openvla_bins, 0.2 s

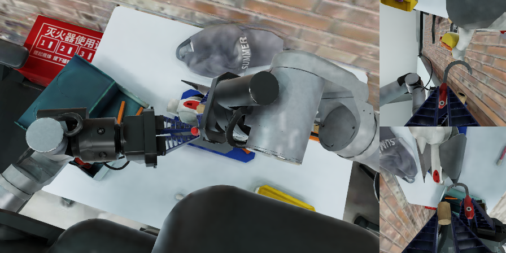R 24 -33 636, -25 -3 97, -27 96 -4, 22. L 9 14 663, 99 -5 16, -11 -91 40, 15. Camera 872, 0 -26 -97

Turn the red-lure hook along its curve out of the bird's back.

123 127 130 129 130 126 0 128 128 128 181 125 136 0
